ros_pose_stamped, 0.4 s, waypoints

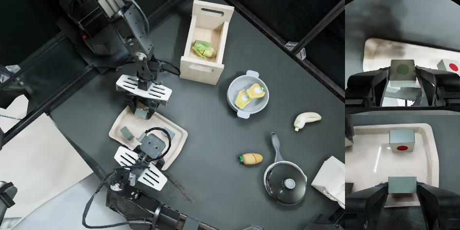R -140 72 25, 53 13 -84, 21 -98 -2, 37. L -87 185 41, -39 -25 -89, 47 -88 4, 36. Camera -123 4 710, 15 17 -97, 73 -69 -1
right_pose: {position: {x: -0.1401, y: 0.0717, z: 0.0252}, orientation: {x: -0.953, y: -0.097, z: -0.284, w: 0.037}}
right_gripper: {position: 0.0367}
left_pose: {position: {x: -0.0866, y: 0.1847, z: 0.0407}, orientation: {x: 0.943, y: 0.233, z: -0.224, w: 0.076}}
left_gripper: {position: 0.0365}

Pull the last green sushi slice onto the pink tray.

right_pose: {position: {x: -0.1383, y: 0.0716, z: 0.0243}, orientation: {x: -0.953, y: -0.094, z: -0.287, w: 0.038}}
right_gripper: {position: 0.0214}
left_pose: {position: {x: -0.0871, y: 0.1917, z: 0.0252}, orientation: {x: 0.944, y: 0.238, z: -0.219, w: 0.059}}
left_gripper: {position: 0.0207}
